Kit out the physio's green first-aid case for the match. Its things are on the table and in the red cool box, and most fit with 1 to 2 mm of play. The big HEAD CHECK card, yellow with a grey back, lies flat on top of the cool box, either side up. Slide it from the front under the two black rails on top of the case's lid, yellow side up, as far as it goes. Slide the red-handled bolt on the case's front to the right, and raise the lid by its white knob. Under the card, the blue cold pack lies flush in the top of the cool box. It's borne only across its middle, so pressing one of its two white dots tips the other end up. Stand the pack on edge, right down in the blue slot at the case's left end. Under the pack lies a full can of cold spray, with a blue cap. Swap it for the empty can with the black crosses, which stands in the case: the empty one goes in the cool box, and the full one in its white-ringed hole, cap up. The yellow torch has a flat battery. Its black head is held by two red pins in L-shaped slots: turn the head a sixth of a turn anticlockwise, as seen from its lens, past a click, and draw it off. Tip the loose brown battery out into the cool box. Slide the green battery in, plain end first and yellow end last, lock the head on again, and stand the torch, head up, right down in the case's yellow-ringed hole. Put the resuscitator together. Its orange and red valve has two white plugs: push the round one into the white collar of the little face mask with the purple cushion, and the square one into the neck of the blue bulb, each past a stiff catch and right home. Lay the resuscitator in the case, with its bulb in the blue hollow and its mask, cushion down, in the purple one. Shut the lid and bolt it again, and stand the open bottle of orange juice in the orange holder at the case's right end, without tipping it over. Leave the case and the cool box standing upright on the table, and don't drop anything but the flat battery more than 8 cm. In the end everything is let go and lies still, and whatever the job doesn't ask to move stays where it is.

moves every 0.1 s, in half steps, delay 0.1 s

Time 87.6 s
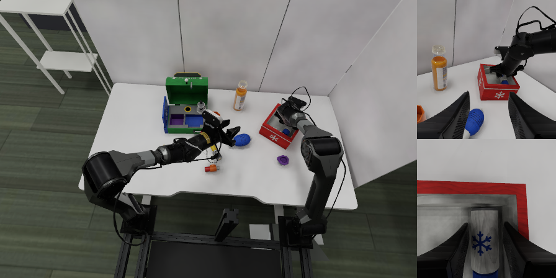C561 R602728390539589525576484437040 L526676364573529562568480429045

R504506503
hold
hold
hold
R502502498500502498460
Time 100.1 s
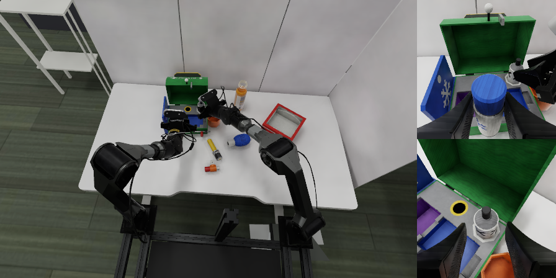C561 R497720412452562562580503559047 L473701389506545589600504491034

R483532518494500497500
R488526512
R491522509
R496516501
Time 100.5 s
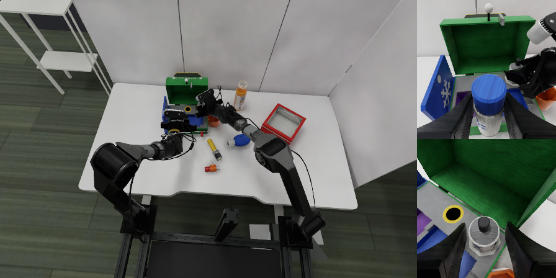C561 R494724416452563562580503559047 L473701389506545589600504491034

R498510498
R499506494
R501506494
R501506494
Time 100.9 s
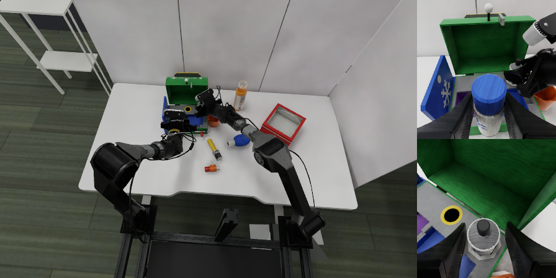C561 R494725417453563561580503559047 L473701389506545589600504491034

R501506494
R501504494
R499502496
hold
hold
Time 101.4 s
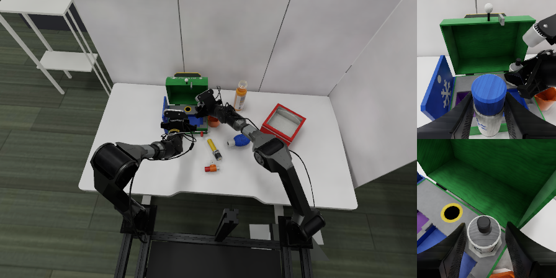C561 R494726416453564560581504559047 L473701389506545589600504491034

hold
hold
R500498500502500500460
R500498500502500500460
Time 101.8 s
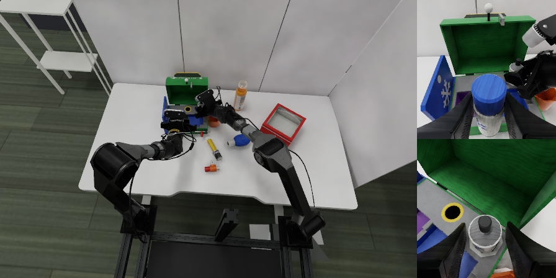C561 R494726416453565560581504559041 L473701389506545589600504491034

R500498500502500500467
R500500500502500500467
R500500500500500500467
R500486500
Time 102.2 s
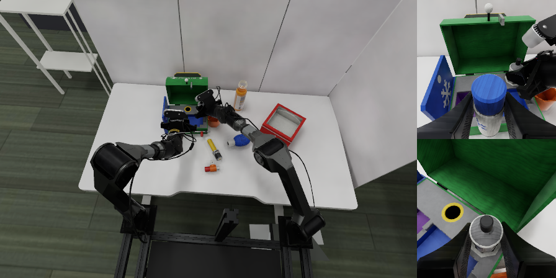C561 R494726416453564560581503559034 L473701389506545589600504491034

R502472500
R502450498
R500426500
R508416489
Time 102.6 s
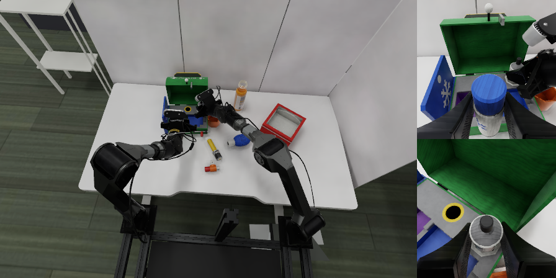C561 R494724416453565560581504559034 L473701389506545589600504491034

R513414478
R547430458507498497490 L513496520502502498490
R577448445509494491490 L525492538507502497490
R607468472519490481490 L548488570513504496490
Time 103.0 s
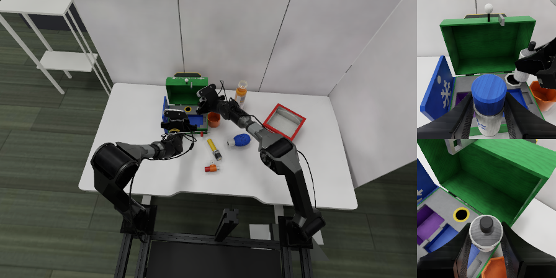C561 R498713410454566560580502560034 L474700390506544589600504491034

R630474509530490474490 L565486593517506494490
R633498530530494472490 L573486608519506493490
R624520533528496472490 L572486612522506491490
R588528523521498479490 L564500599521506493490
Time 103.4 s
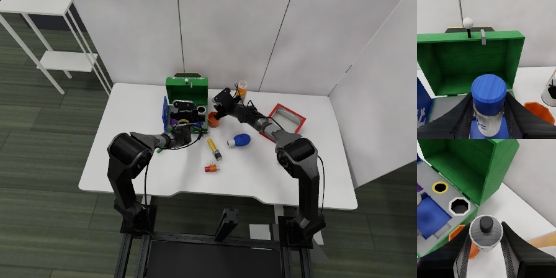C561 R518712409459565564575484564034 L483700404510538592599501488034

R560526515515500484490 L554514583519506495490
R533508511509502493490 L535528552513504496490
R517496509506502499490 L518534527509502497490
R511492508 L508520513506500499490
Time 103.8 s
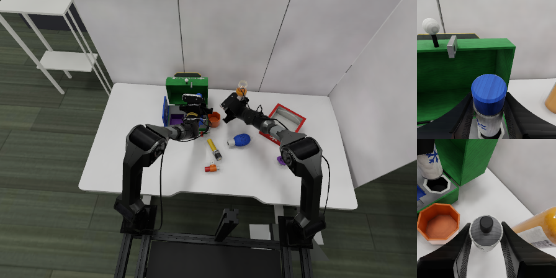C561 R527717411463564568572473564034 L491704415514531594599500485034

R511492508 L505504509
R511492508 L503494509
R509490507 L503492509
R509492507 L503492509
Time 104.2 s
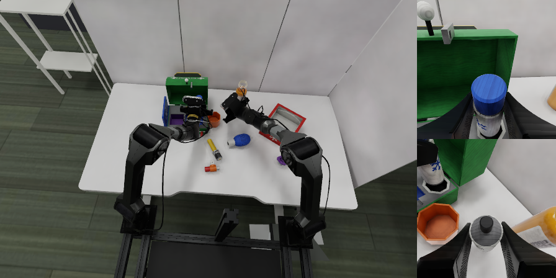C561 R527717411463563568572473564034 L491706415514531594599500486034

R505494505 L503492507
R502494502 L503494507
R500494502 L501496504
R498496500
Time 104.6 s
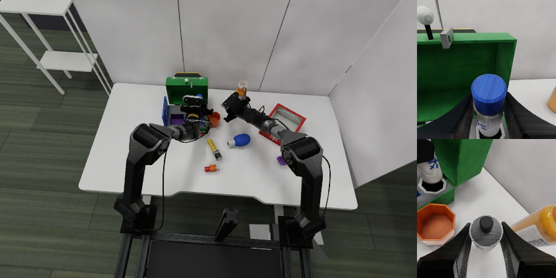C561 R528717412464563569573473563034 L492706416514529595599500486034

hold
hold
hold
hold
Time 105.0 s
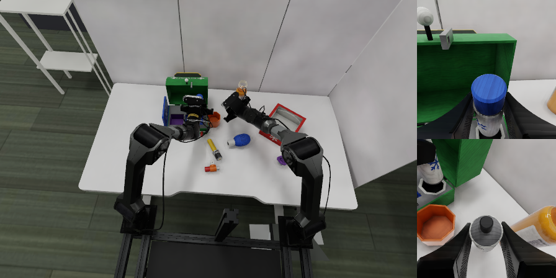C561 R528716412464562569573473563034 L492706416514529595599500486034

L502506498
L505510497
L505514497
L505514497
L505514495
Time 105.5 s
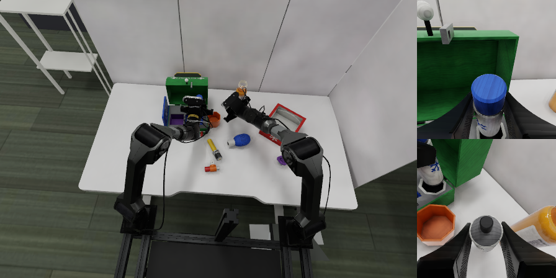C561 R528716412464562569573473563034 L491707416513529595599500486034

L507512493
L507510491
L508510489
L506508489
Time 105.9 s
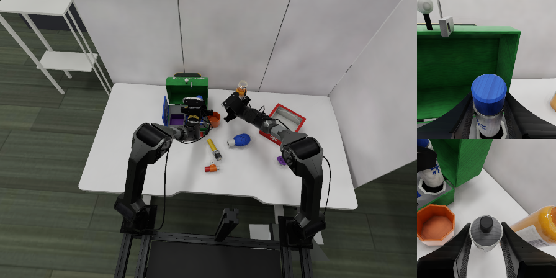C561 R528716412464562569573473563034 L491708416513528595599500487034

L504510486
L502510486
L502512486
L504512488
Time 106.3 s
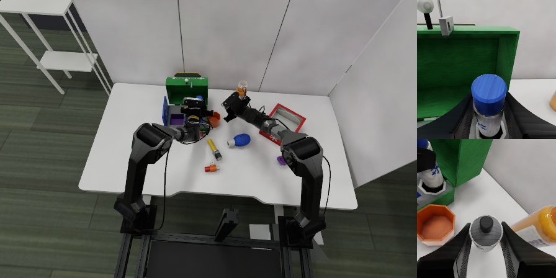C561 R528716412464562569573473563034 L491708416513527595599499487034

L503512490
L503514492496504501490
L501514494493502503490
L499514494493502503490
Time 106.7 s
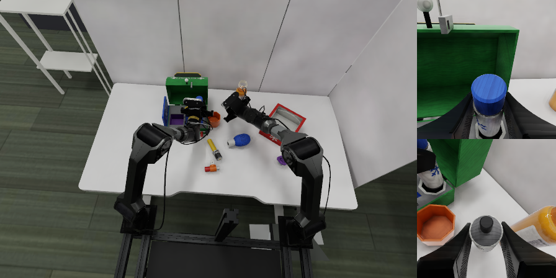C561 R528716412464562569573473563034 L492708416513527595599499487034

L499514494493502503490
L499512494
L499512494
L499512494
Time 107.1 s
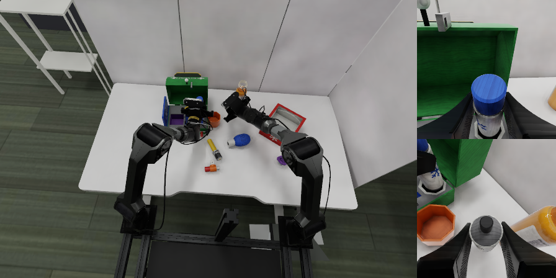C561 R528716412464562569573473563034 L492709416514528595599499486034

L499510494
L499508496
L496504497
hold
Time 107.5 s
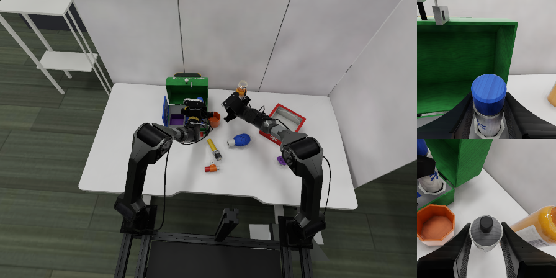C561 R528716412464562569573473563034 L492710415514530594599499485034

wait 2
L502504500496500501490
L501506504493500503490
L503510507487500506490
L505514509483500508490
L506520511481500507490
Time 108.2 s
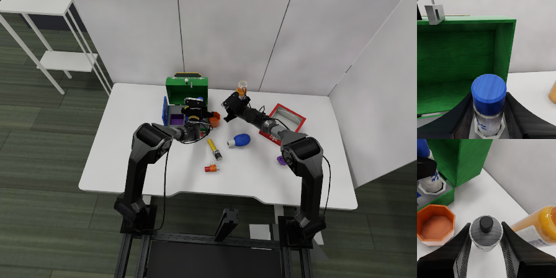C561 R528716412464562569573473563034 L492711416514533593599502485034

L506522511481500507490
L506524511485498504490
L505526509488498502490
L503526507492498501490
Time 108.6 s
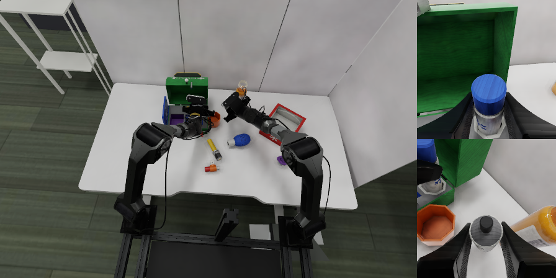C561 R528716412464562569573473563034 L493713417512542590599505485034

L503522505
L503516505
L503512505
L501508504
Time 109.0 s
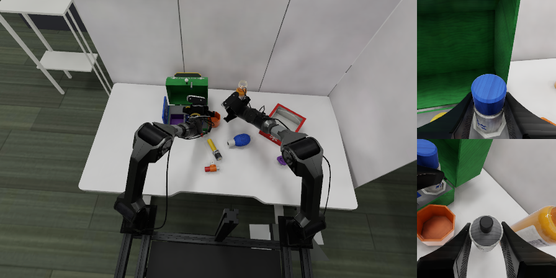C561 R528716412464562569573473563034 L493716418511544589599505485034

L502506502
L504506503
L502506502
L502506502
L502502502
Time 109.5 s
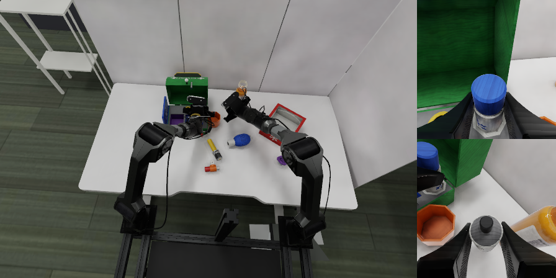C561 R528716412464562569573473563034 L493717418511544589599505485034

hold
hold
hold
L500498502502500500514
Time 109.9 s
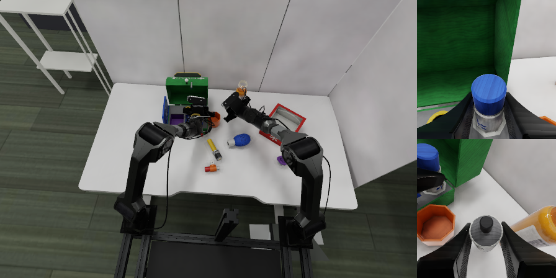C561 R528716412464562569573473563034 L493717418511545589599505485034

L500498502502500500513
L500498502502500500511
hold
hold
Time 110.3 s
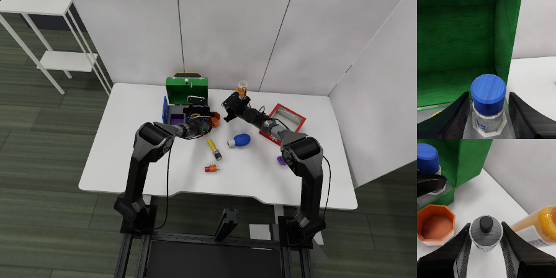C561 R528716412464562569573473563034 L493717418511545589599505485045

hold
R517484494498492488490 L500492488
R534468487495486477490 L500488476
R564454475488474456490 L494482457
R589448471485468441490 L495474441
R604452467484464433490 L493446436500502498500
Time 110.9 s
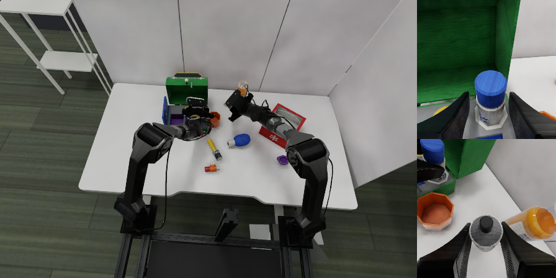C561 R534710410466569564561464571034 L492716415511544589599506485046

R609460464482462431490 L489424442
R609474460480460428490 L528414450502520502500
R609482460481458426490 L574420454501538506500
R611492460481458426490 L613444448498554512500
